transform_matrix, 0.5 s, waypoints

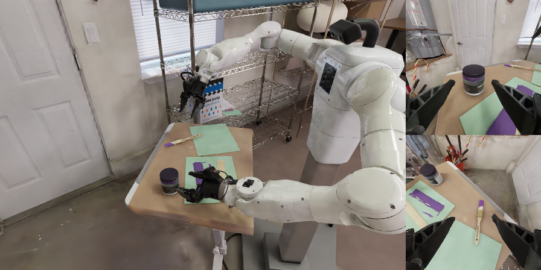R 592 -133 175, 36 35 -86, 71 -70 1, 81. L 525 219 81, 88 -40 -25, -41 -91 0, 84. Camera 386 803 666, 11 -83 -54, -99 -13 0
right matrix: 0.603 0.713 0.358 0.592 0.619 -0.701 0.355 -0.133 0.504 0.008 -0.864 0.175; gripper: 0.081
left matrix: 0.223 -0.413 0.883 0.525 -0.104 -0.911 -0.400 0.219 0.969 -0.002 -0.246 0.081; gripper: 0.084

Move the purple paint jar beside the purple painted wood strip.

done
